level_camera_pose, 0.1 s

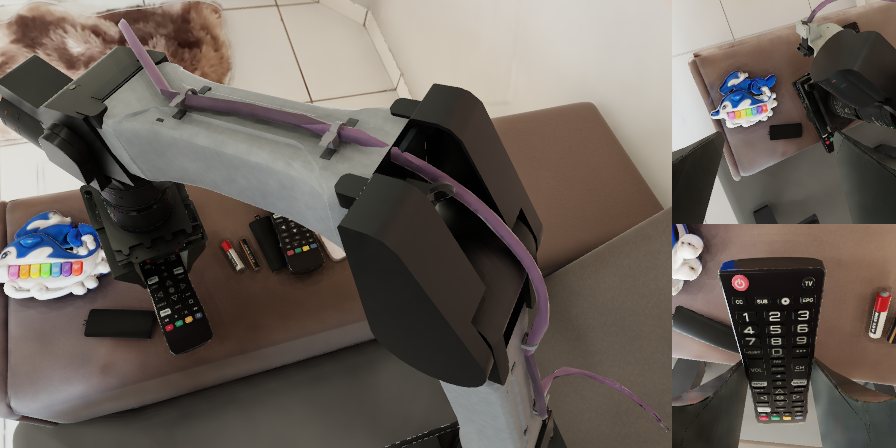R -119 518 197, -9 99 6, 89 5 46, 45. L -272 292 199, 26 68 68, 94 -33 -3, 82. Camera 578, 13 88 45, 99 -15 0
R470629299491599506589505546045 L432573300526568568594467497082

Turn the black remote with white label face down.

R475621302484596523584501554030 L432573300526568568595468497082
